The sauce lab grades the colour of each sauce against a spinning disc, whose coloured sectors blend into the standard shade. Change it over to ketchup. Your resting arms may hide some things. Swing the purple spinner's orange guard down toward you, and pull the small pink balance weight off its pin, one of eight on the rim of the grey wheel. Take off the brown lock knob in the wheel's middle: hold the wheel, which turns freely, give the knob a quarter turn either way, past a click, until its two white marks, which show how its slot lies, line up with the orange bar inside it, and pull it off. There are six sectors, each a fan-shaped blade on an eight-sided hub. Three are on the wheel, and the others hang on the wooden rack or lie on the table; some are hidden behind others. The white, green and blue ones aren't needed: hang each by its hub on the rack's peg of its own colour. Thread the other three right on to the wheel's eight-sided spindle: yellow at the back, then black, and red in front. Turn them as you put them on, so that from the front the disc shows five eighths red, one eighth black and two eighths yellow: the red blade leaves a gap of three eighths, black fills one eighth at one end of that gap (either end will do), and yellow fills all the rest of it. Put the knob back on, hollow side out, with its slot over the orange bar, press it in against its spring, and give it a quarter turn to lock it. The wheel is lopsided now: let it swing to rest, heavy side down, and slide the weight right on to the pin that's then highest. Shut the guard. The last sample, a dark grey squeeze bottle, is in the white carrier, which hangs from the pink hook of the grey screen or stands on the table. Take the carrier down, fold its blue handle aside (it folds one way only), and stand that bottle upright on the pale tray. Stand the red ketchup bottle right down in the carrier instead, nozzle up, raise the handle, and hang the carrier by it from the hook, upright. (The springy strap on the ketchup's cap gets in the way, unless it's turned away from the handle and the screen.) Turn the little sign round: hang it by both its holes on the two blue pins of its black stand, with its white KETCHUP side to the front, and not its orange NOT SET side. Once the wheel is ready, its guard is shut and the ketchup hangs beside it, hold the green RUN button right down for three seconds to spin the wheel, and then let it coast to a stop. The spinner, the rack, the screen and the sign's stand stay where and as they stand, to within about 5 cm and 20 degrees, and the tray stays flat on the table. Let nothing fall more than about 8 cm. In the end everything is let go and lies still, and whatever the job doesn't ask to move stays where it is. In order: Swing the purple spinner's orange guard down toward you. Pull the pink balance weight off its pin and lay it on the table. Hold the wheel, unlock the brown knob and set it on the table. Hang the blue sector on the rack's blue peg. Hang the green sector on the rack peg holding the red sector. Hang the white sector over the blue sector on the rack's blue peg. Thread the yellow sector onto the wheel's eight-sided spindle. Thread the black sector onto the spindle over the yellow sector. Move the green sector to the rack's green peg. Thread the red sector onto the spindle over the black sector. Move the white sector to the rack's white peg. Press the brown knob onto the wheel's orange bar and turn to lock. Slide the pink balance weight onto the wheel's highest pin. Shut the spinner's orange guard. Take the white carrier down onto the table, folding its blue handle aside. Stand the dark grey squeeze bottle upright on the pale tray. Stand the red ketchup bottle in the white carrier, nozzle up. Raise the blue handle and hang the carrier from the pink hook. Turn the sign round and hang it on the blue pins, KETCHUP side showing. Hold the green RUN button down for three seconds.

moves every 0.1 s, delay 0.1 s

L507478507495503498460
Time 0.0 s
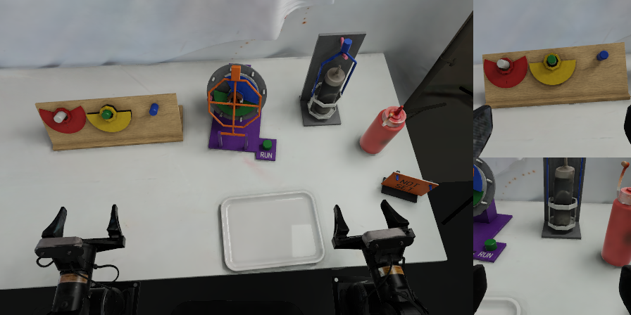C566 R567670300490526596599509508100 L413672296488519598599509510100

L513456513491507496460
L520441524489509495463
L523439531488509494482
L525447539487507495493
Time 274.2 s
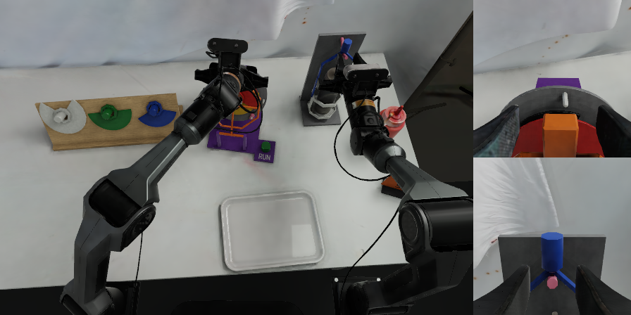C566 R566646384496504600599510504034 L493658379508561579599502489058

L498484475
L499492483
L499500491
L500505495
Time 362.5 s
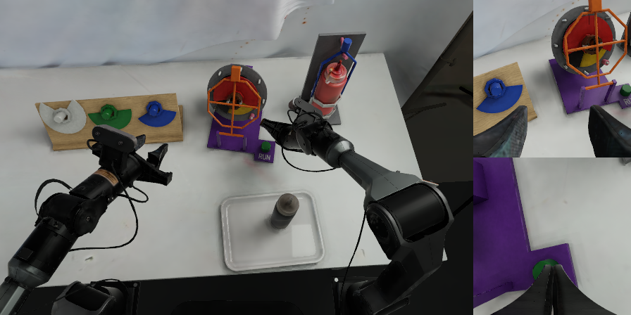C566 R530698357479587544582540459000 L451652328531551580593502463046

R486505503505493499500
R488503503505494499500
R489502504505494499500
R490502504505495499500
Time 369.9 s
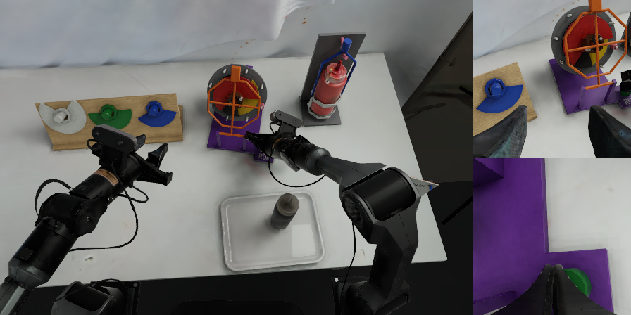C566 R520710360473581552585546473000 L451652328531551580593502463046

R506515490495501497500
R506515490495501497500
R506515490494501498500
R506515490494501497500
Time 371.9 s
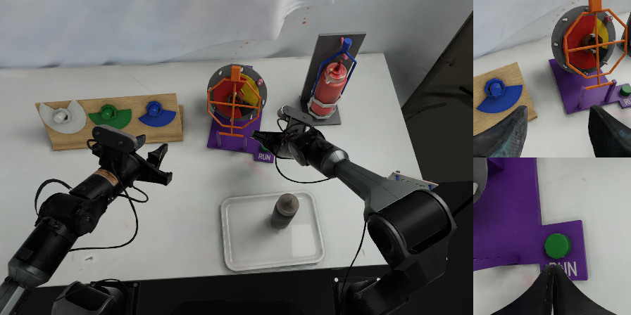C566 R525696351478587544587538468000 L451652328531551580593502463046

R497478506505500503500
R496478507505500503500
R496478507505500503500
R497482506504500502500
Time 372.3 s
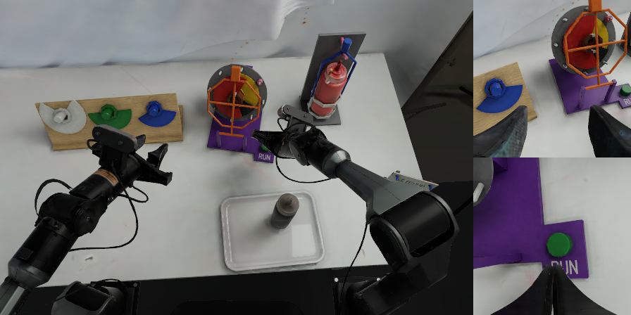C566 R525693352476586545586540469000 L451652328531551580593502463046

R498489504503500501500
R499495502
hold
hold
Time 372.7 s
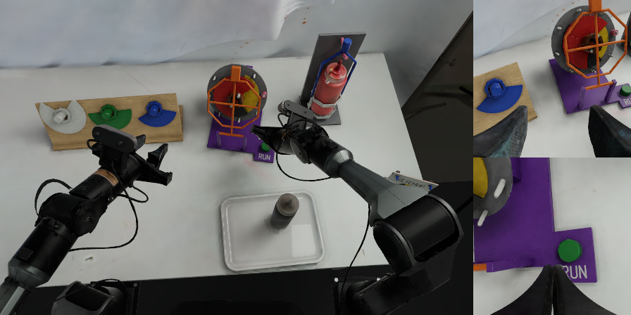C566 R524691353475585547586542470000 L451652328531551580593502463046

hold
hold
hold
hold
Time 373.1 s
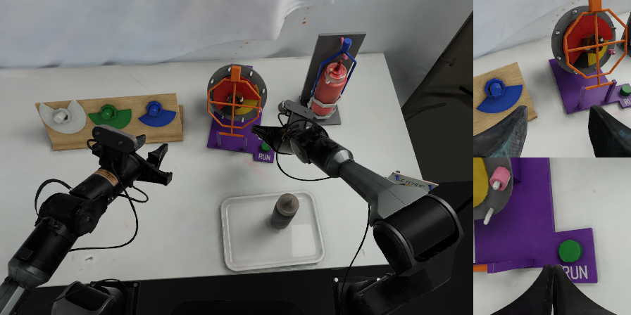C566 R524690353475585547586542470000 L451652328531551580593502463046

hold
hold
hold
hold
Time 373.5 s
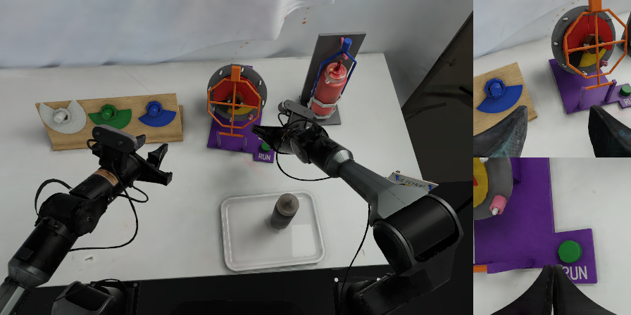C566 R524690353476585547586542470000 L451652328531551580593502463046

hold
hold
hold
hold
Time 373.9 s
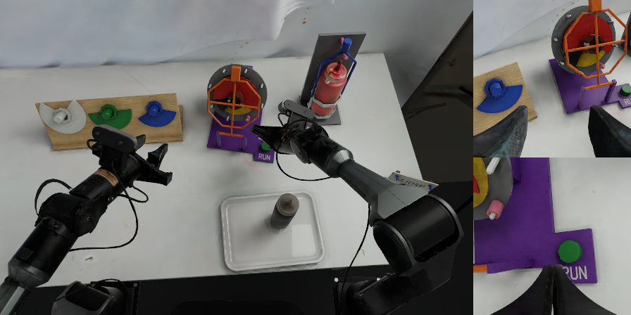C566 R524690353476585547586542470005 L451652328531551580593502463046

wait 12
R519488490500501501540
R537476479500501500540
R550467470499500500540
R554467466498500500530
R536480476498500500516
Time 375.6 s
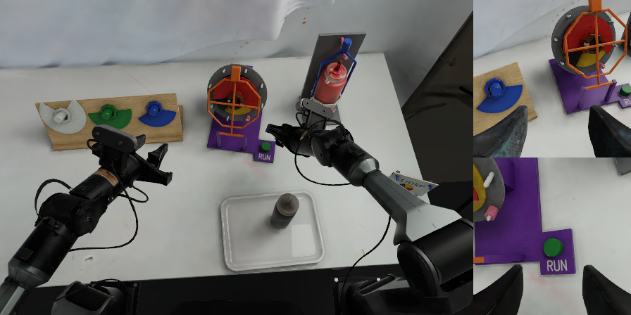C566 R537679347476584549586542470055 L451652328531551580593502463046

R517494486498500500505
R505503493
R503506496
R503505497
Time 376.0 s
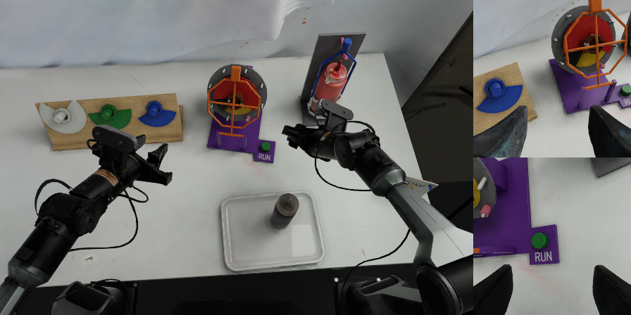C566 R541676344475584548586542470060 L451652328531551580593502463046

R502504497
R502503498
R501502498
hold
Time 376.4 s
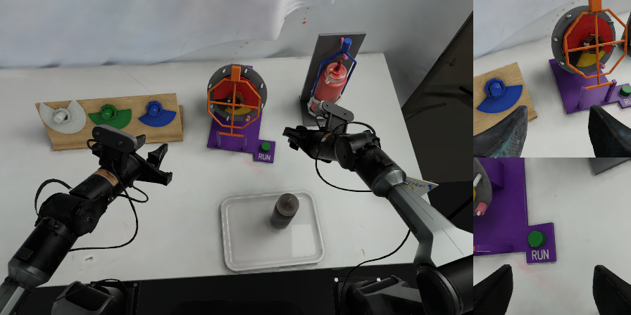C566 R542677343476585547586542469060 L451652328531551580593502463046

hold
hold
hold
hold
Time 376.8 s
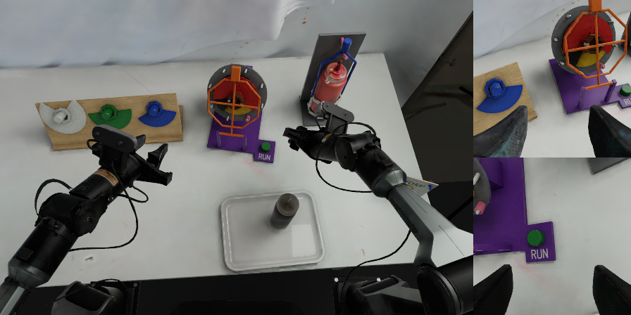C566 R542677343475585547585542469060 L451652328531551580593502463046

hold
hold
hold
hold
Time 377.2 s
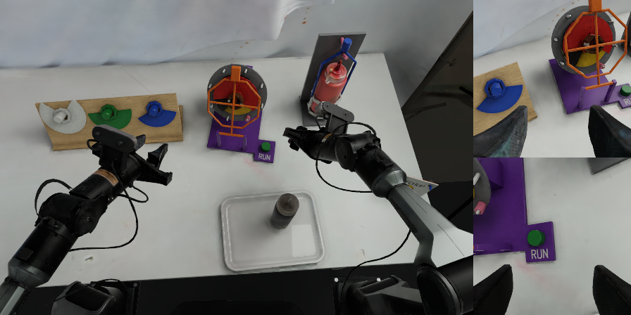C566 R542677343475585547585542469060 L451652328531551580593502463046

hold
hold
hold
hold
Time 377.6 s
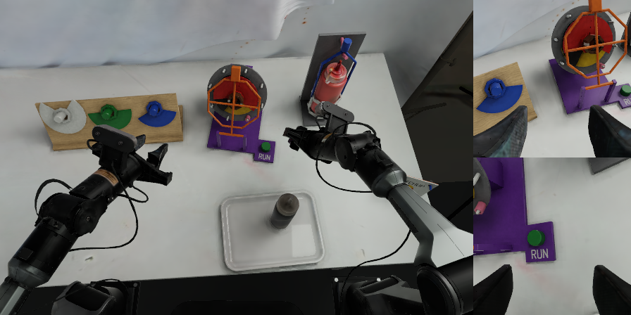C566 R542677343475585547585542469060 L451652328531551580593502463046

hold
hold
hold
hold
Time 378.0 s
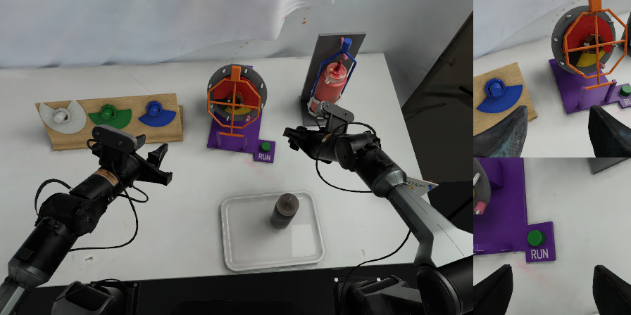C566 R542677343475585547585542469060 L451652328531551580593502463046

done
